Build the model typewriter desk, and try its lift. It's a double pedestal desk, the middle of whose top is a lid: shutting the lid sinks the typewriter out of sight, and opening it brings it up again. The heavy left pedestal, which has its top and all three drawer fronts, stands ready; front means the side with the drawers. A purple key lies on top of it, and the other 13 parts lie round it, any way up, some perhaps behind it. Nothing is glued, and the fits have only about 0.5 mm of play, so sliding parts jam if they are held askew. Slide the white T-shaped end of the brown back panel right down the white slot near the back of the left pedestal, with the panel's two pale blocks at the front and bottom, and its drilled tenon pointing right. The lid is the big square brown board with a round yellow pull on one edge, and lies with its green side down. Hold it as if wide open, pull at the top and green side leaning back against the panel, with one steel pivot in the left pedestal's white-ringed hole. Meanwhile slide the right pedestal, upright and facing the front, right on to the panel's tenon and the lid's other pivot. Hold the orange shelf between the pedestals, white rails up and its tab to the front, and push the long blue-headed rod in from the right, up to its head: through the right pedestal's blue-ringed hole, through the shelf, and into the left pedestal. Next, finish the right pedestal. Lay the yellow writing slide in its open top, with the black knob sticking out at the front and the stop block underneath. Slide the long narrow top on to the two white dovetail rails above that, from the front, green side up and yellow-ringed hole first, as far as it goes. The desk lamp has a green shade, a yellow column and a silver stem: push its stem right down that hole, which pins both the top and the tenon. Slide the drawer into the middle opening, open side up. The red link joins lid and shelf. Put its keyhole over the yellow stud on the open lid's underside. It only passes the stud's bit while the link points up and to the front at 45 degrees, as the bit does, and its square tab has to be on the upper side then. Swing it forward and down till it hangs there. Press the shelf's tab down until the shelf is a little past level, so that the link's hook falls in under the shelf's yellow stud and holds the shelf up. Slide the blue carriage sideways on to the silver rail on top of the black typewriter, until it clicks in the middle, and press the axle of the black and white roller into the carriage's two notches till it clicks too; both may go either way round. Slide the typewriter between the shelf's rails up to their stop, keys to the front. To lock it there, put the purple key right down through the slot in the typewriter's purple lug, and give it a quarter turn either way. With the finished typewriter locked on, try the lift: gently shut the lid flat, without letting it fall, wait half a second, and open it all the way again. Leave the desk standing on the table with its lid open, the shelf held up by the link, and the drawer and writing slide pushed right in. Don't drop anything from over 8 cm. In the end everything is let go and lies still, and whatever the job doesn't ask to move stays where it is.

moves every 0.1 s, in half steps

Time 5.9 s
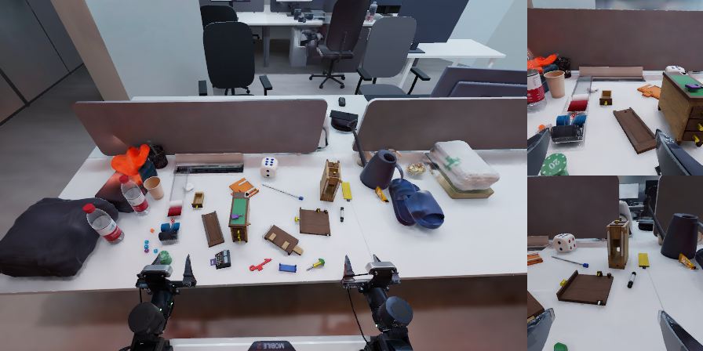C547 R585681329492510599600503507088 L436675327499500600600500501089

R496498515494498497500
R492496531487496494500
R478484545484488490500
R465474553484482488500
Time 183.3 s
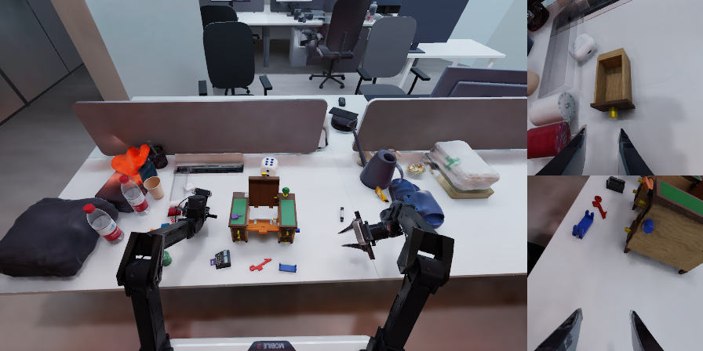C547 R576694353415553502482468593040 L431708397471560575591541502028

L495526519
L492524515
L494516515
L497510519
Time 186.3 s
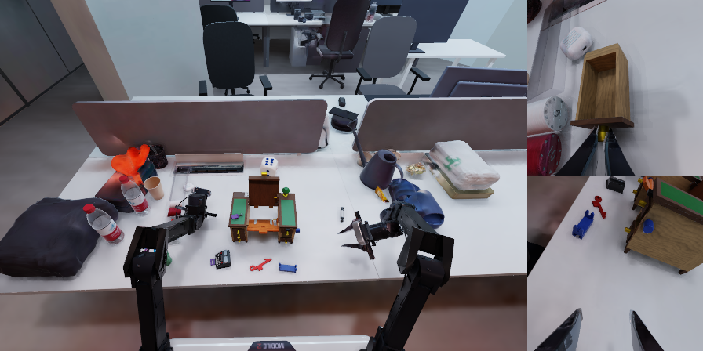C547 R576694353415553502482468593040 L429713401470562573591541502009

L511414430495482493492
L516430409493482491492
L520454408491486493492
L519468419493488493492
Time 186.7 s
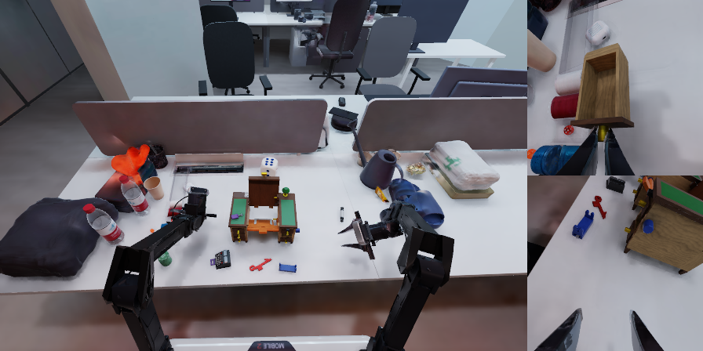C547 R576694353415553502482468593040 L432698386467566567593537510009

L520476425493490495492
L512484452497492496492
L514486454498494498492
L518486441498494498492
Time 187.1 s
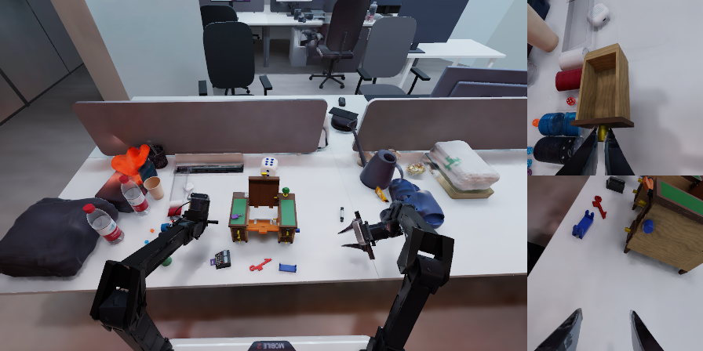C547 R576694353415553502482468593040 L435696377466569564593535512009

L527480430496496499492
L516486453
L516492453
L524492442498498500492
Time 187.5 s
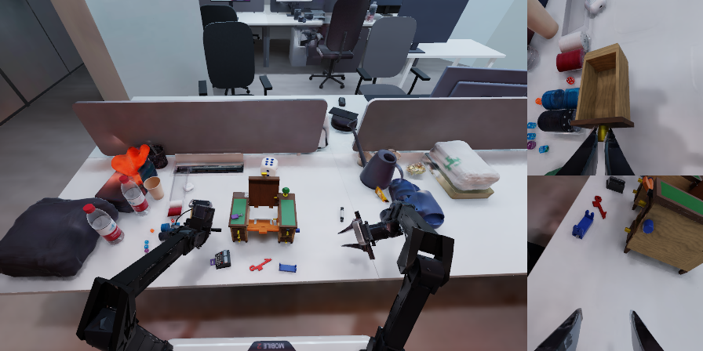C547 R576694353415553502482468593040 L441693365467571562593534511009

L533488431498500498492
L518492455
L518496457498500500492
L529496448498504502492
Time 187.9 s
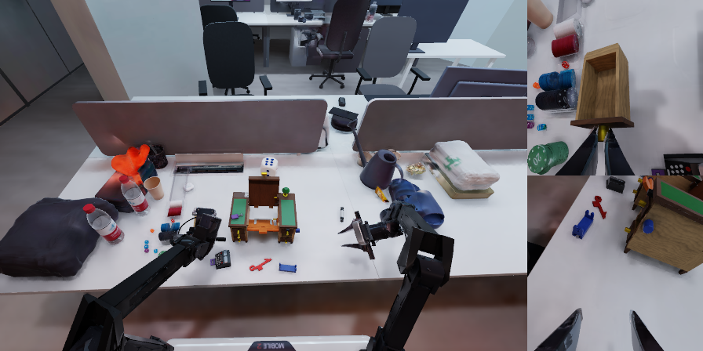C547 R576694353415553502482468593040 L447692355469572562594533508009

L539494434498508500492
L522496457
L523498459500504502492
L534498453501508504492
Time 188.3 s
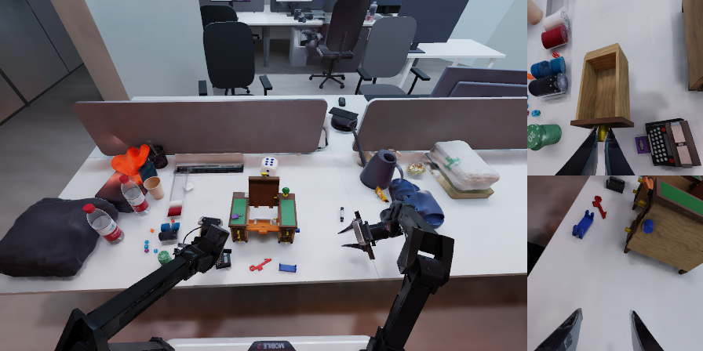C547 R576694353415553502482468593040 L454692346473573563594533502009

L546500441498512502492
L525500462500506502492
L527500464500506502492
L539500458503512504492
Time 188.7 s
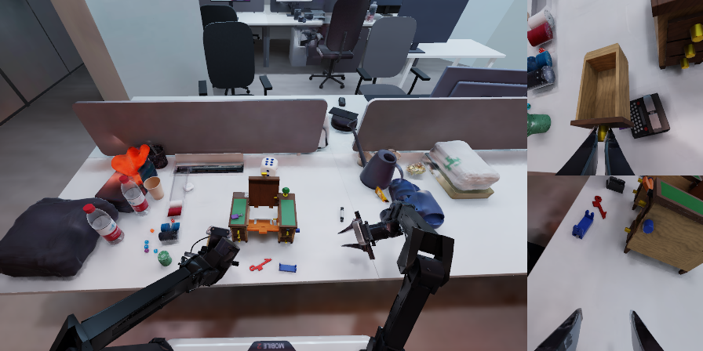C547 R576694353415553502482468593040 L462692338478573565594533494009

L551504449503516504492
L528502468503508504492
L533502473502508502492
L544502470503512504492
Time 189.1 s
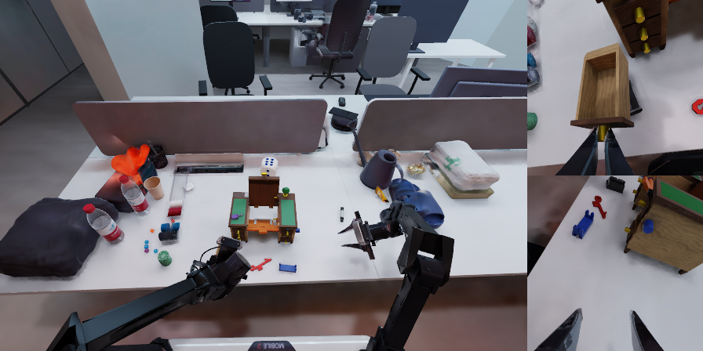C547 R576694353415553502482468593040 L471693330485573567593534484009

L561506461503516504492
L535502477505508503492
L538502485506506501492
L550504485506506503492
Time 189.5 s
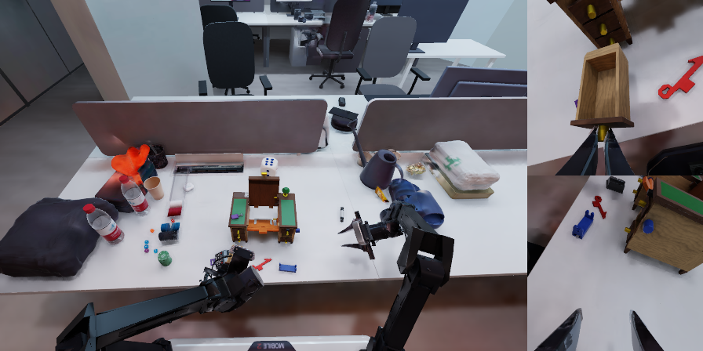C547 R576694353415553502482468593040 L479694325489572569591535478009

L570506478506510501492
L543500488506504501492
L542500494508500501492
L554502499508498501492
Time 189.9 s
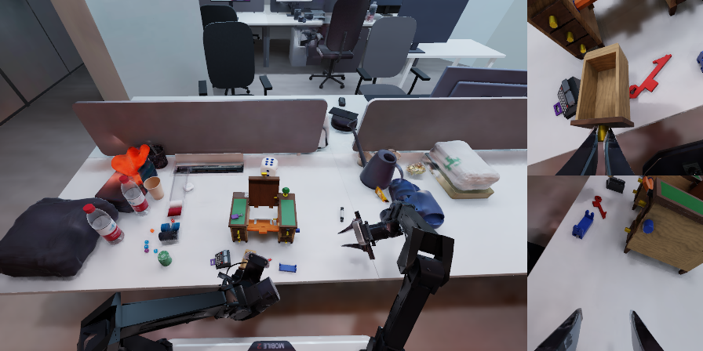C547 R576694353415553502482468593040 L490696322493571570589536473009

L570508494508500503492
L542504500506498501492
L541504506508496503492
L555504515510492503492
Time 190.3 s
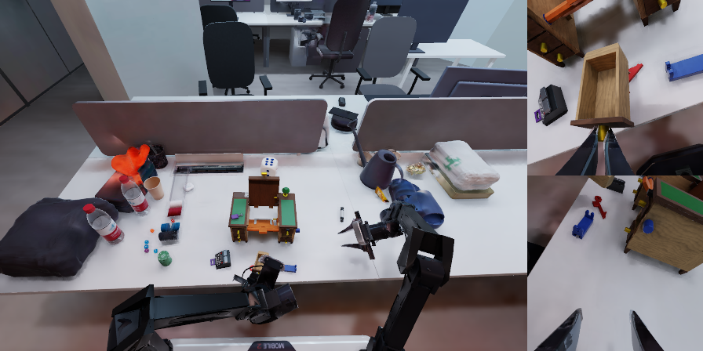C547 R576694353415553502482468593040 L502698321493569572589537473009

L568508513510492503492
L540502509508494503492
L535500517508492503492
L547502530510488503492
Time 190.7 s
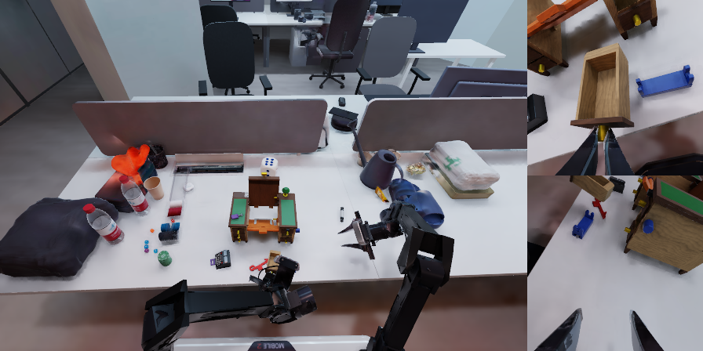C547 R576694353415553502482468593040 L513700323491567574590538477009

L557506535510484503492
L532502524509488505492
L518498528509488505492
L517496534509488505492
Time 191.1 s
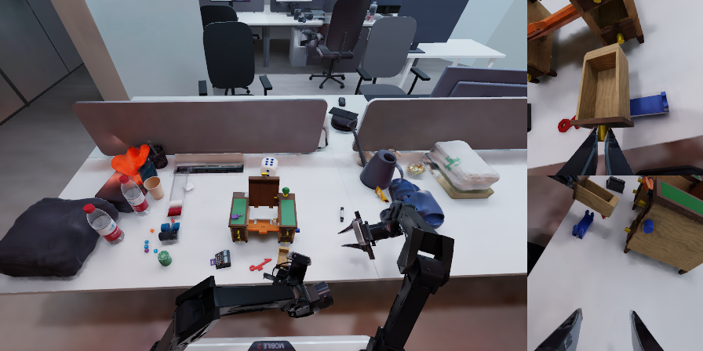C547 R576694353415553502482468593040 L523702329485564575591539485009

L519498536509488505492
L512496529507490505492
L507494523507490505492
L502494518506492503492
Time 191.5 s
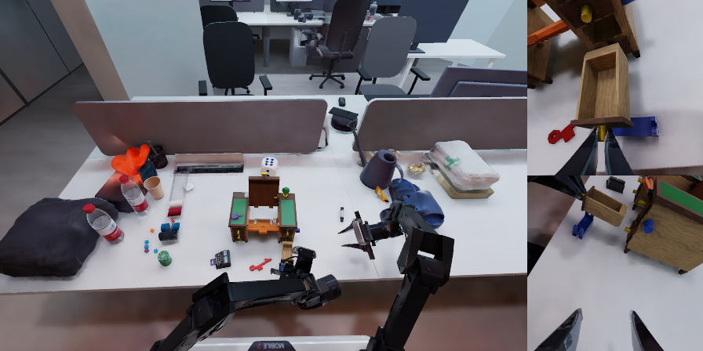C547 R576694353415553502482468593040 L527703334480563575591539491009

L498494516507494505492
L496494517507494505492
L497492519507494505492
L497494519506494503492
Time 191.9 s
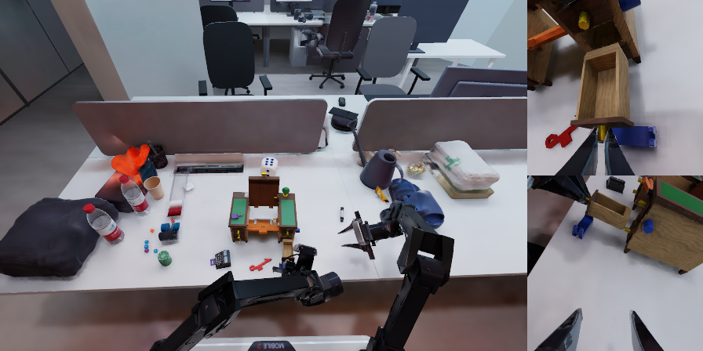C547 R576694353415553502482468593040 L528703336478562576591540494009

L497492519506492503492
L496492515505494503492
L493492509505496505492
L493492505505498505492
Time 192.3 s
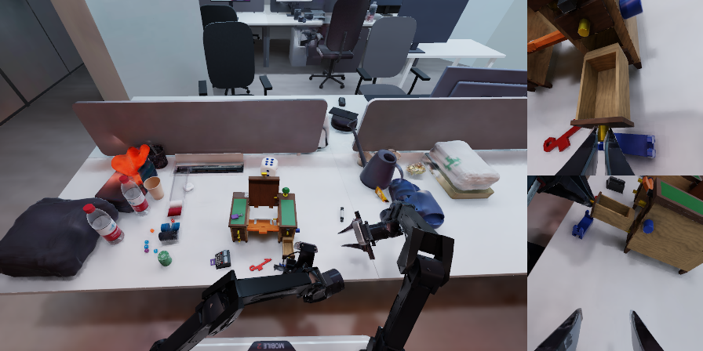C547 R576694353415553502482468593040 L528703338476561575592540497009

L492494503505500503492
L492492503
L494492503
L497488505
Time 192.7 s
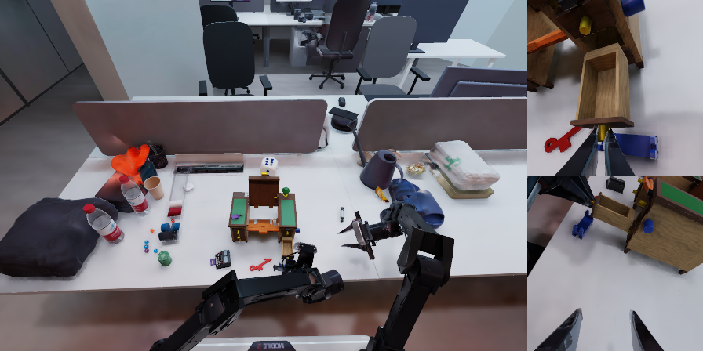C547 R576694353415553502482468593040 L528704338475560576591541497009

L496490503
L498494502
hold
hold
